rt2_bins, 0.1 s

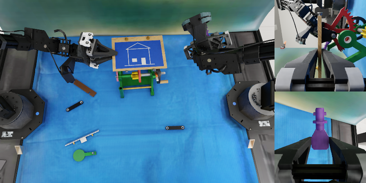R 225 -280 162, 74 -39 -56, 0 -82 57, 31. L 145 72 208, -21 -98 -1, 0 1 -100, 6. Camera -207 3 771, 36 -1 -93, -3 -100 0

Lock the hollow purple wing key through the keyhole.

0 128 129 130 120 127 139 183 128 128 128 128 128 128 255
